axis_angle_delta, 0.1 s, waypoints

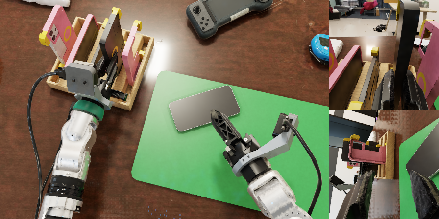R 316 -38 110, 74 62 -26, -3 -35 -93, 45. L 405 199 100, 100 -9 -2, -9 -100 0, 10. Camera 120 25 705, 31 7 -95, 22 -98 0

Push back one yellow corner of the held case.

right position: 0.0 0.0 0.0; rotation: -0.46 0.89 -0.01 0.2; gripper: 4.6
left position: 0.4 -0.2 9.4; rotation: -0.11 -0.99 -0.04 15.3; gripper: 0.0
